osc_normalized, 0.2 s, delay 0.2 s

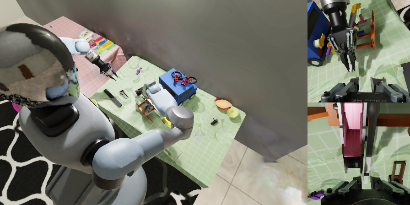R 498 228 56, 11 70 -71, -99 16 2, 16. L 427 342 163, 20 -72 -66, -91 11 -40, 21. Camera -15 -393 1122, 41 36 -84, 67 -75 0

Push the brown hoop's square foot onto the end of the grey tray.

[-0.007, -0.077, 0.086, 0.007, -0.008, -0.001, 0.12, 0.000, 0.000, 0.000, 0.000, 0.000, 0.000, 0.61]
